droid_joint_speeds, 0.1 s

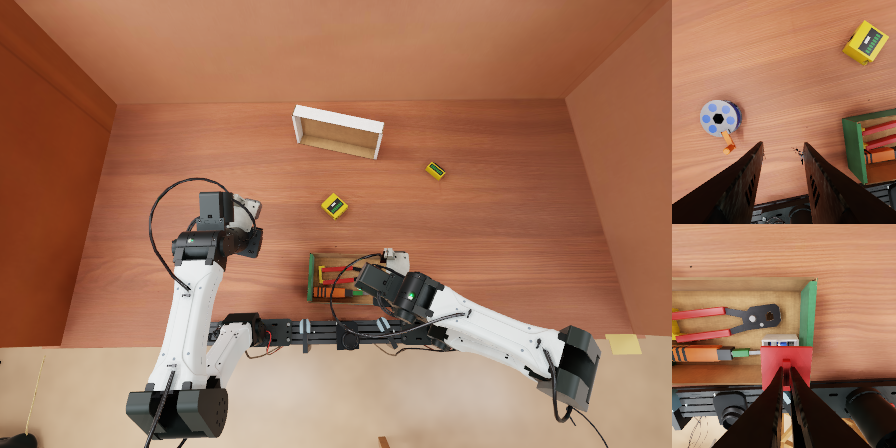R joints 62 63 42 -64 10 64, 107 -112 92, 18 -1 -98, -6 -100 0, 7. L joints 0 64 53 -60 5 15, 234 240 150, 33 -8 -94, -25 -97 -1, 41. Camera 39 25 878, 30 0 -95, -1 -100 0

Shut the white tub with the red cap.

[0.03, 0.03, -0.11, 0.14, 0.00, 0.03, 1.00, 0.00, 0.00, 0.00, 0.00, 0.00, 0.00, 0.57]
